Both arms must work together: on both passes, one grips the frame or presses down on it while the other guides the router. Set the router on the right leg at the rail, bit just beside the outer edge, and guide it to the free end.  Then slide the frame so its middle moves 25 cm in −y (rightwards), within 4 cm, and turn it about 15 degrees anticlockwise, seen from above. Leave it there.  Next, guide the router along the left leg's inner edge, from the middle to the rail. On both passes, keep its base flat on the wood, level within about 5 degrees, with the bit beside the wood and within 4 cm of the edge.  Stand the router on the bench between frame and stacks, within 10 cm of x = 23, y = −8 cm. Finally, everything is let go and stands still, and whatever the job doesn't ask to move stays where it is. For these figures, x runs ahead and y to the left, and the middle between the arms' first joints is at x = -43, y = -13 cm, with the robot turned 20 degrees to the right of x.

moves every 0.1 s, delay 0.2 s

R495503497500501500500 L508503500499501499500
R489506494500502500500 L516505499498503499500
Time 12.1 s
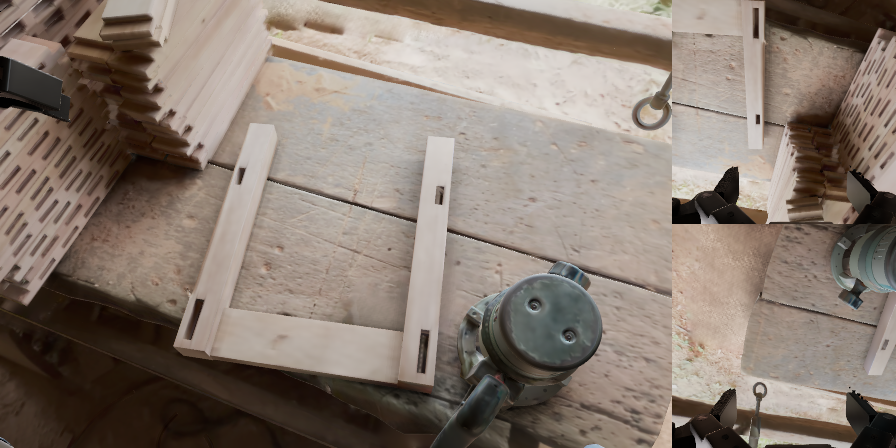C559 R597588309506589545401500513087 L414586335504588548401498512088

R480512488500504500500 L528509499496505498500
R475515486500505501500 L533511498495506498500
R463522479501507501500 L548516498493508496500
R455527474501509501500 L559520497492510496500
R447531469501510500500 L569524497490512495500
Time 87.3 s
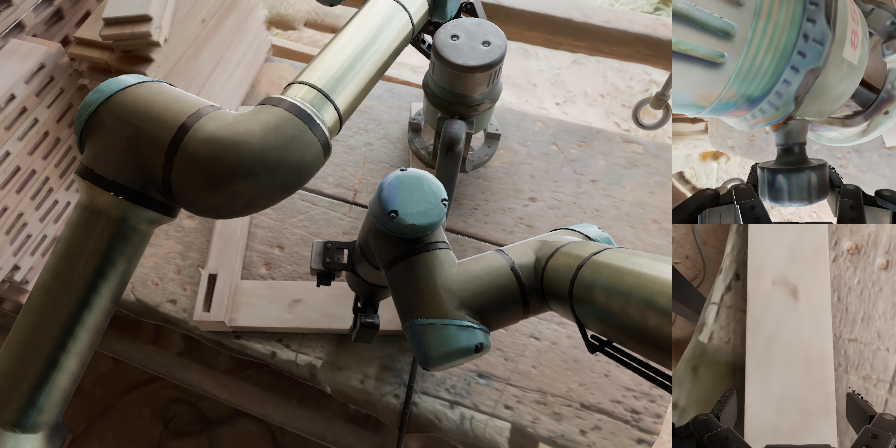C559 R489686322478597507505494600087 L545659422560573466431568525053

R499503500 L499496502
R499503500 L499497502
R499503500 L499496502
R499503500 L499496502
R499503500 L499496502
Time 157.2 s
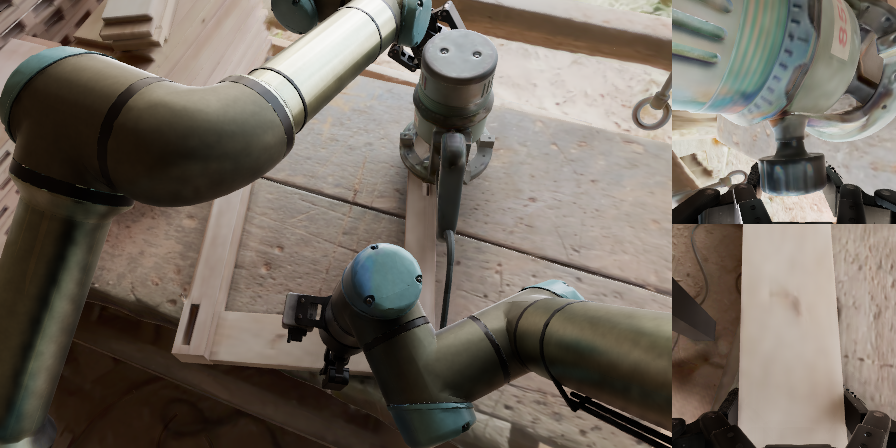C559 R478692308474596511511492599080 L537658418567568471434573517052

L500498506
L500498505
L500498505
L500497506
L499497506
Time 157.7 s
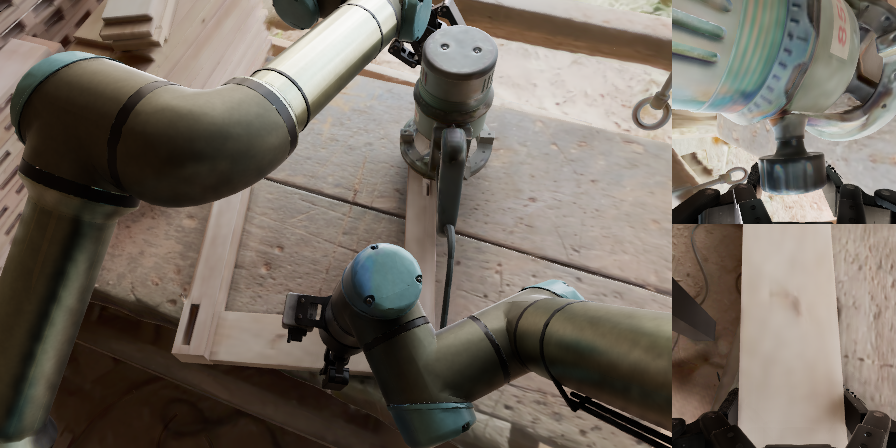C559 R478692308474596511511492599080 L537658421567568471434573517052

L499498505
L499498505
L500498505
L500498505
L500498504
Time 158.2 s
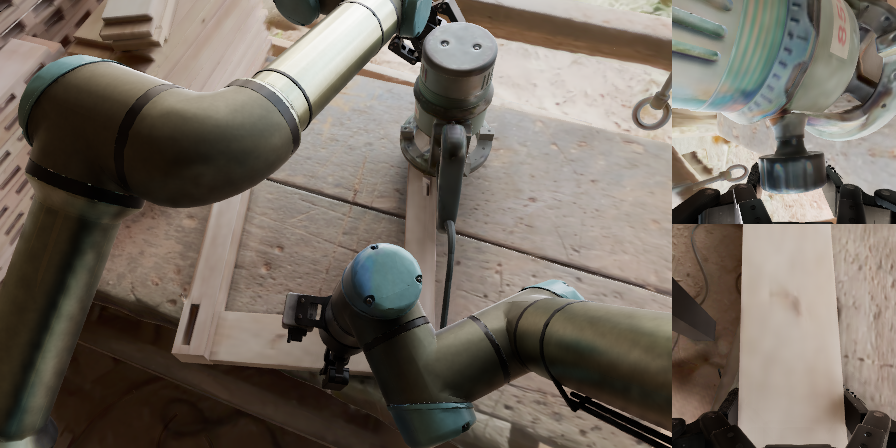C559 R478692308474596511511492599080 L537658422567568471434573517052

L499498504
L499498504
L499498504
L499498503
L499498503
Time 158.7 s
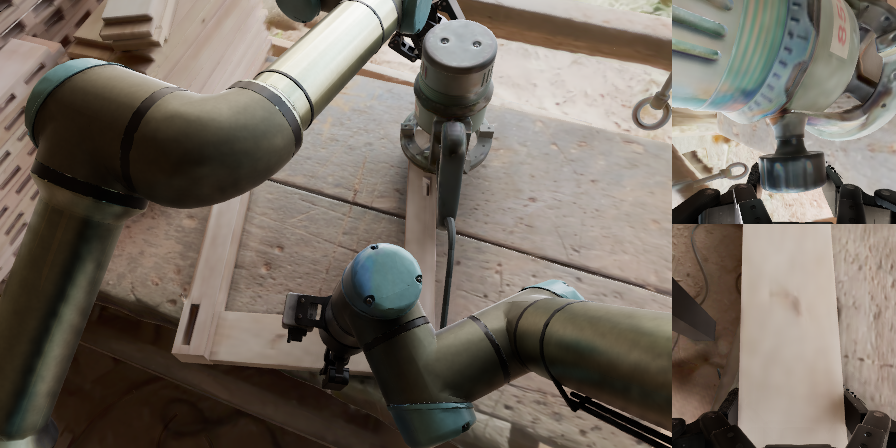C559 R478692308474596511511492599080 L537658424567568471434573517052

L499498504
L500498504
L500498504
L500498504
L499498504
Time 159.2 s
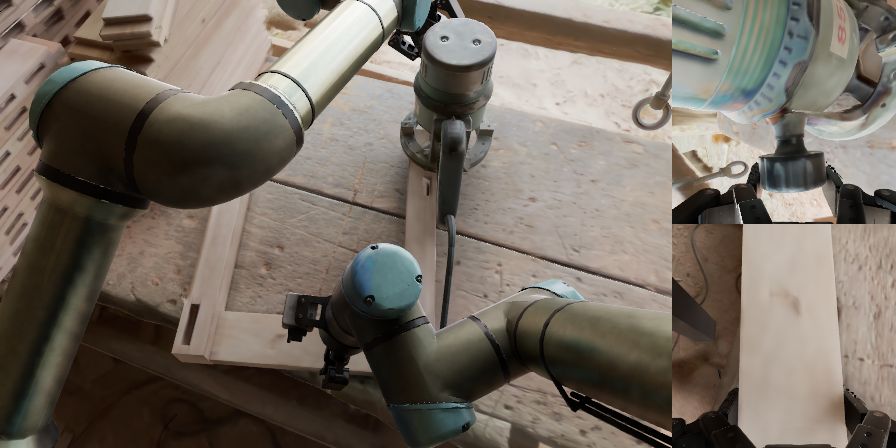C559 R478692308474596511511492599080 L537658425568568471434573517052

L499498503
L499499501
hold
hold
L499498501
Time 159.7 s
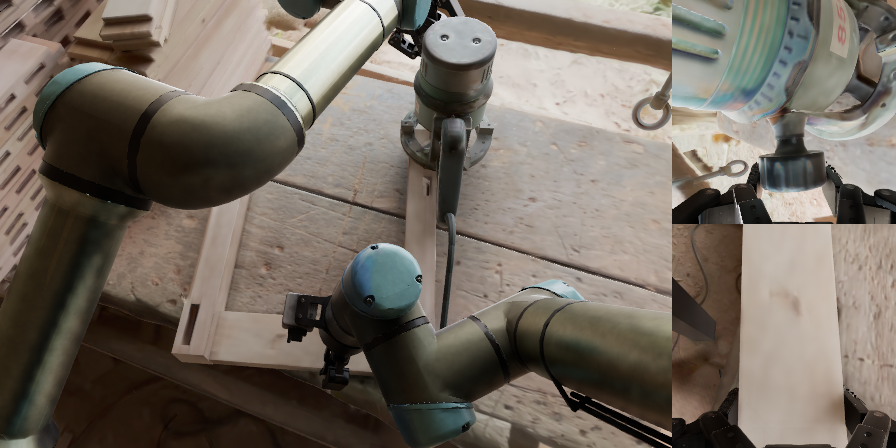C559 R478692308474596511511492599080 L537658425568568471434573517052

L499498501
L499498501
L499498501
L499498501
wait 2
R500500499499500500514
R500500499500500500508
R500500499500500500508
hold
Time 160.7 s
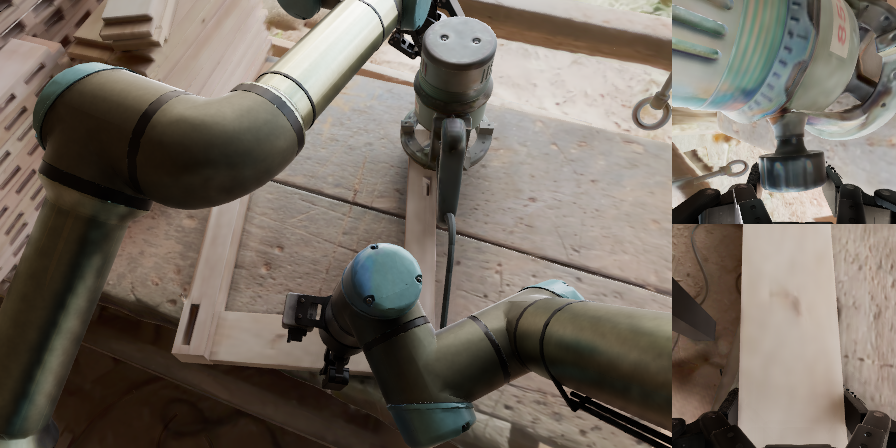C559 R478692308474596510511492599083 L537658425568568471434573517052

hold
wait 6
R502494500
R503489499
R507474497
R510464495
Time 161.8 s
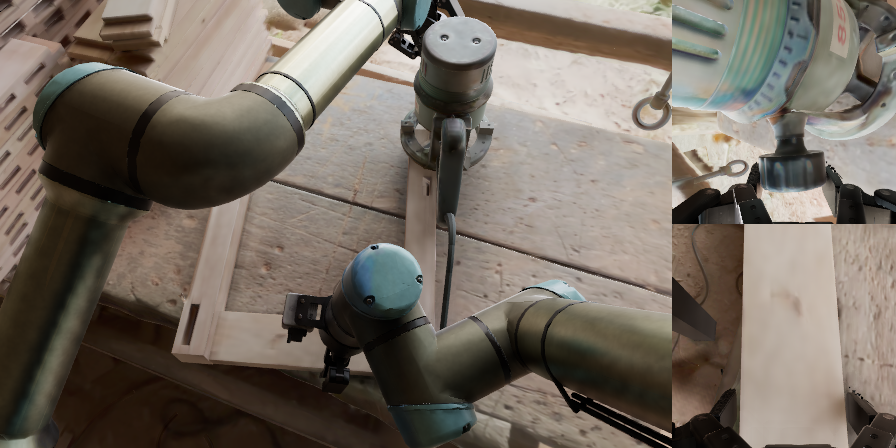C559 R479690308474596511511492599087 L537658425568568471434573517052

R520451500501492497500
R528448505503485494500
R537453514506475491493
R539463518507470489493
R541470522507467488489
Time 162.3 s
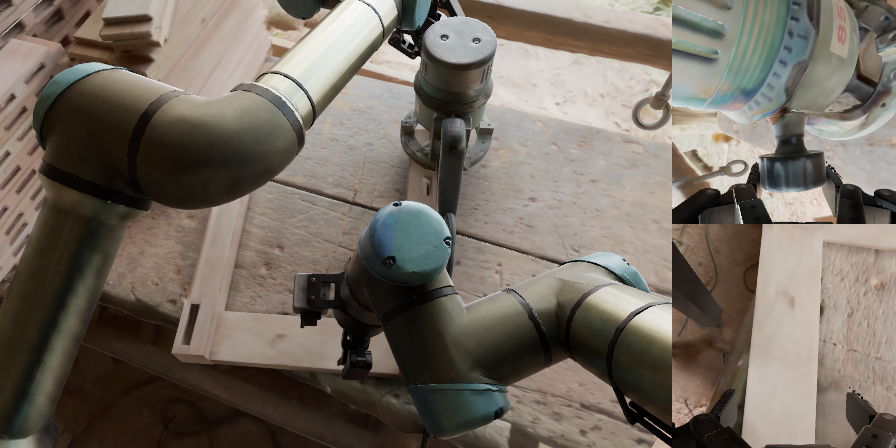C559 R489669309479597510494488599087 L537658425568568471434573517052

R540470522507467487495
R540469525507467488491
R538469527508466487500
R535468535508466488495
R533468540508466487500
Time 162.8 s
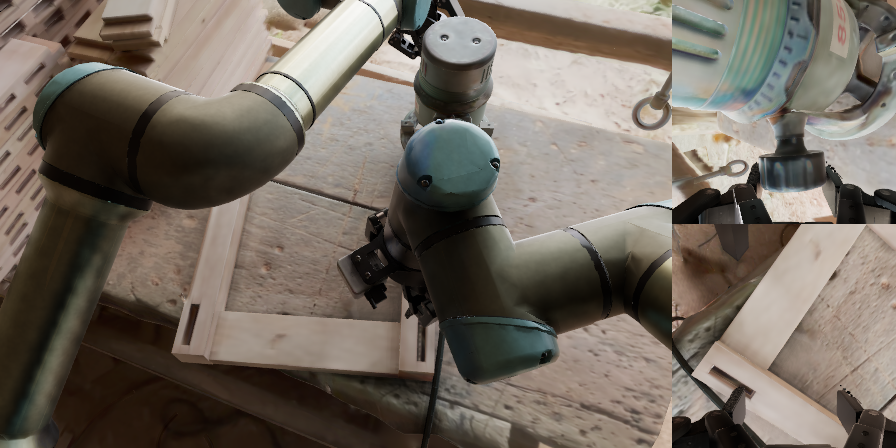C559 R507655320492599514442484580071 L537658425568568471434573517052

R530467550507467488500
R527468553507467487500
R525471558507467488500
R525475557507468488500
R520497549505476491500
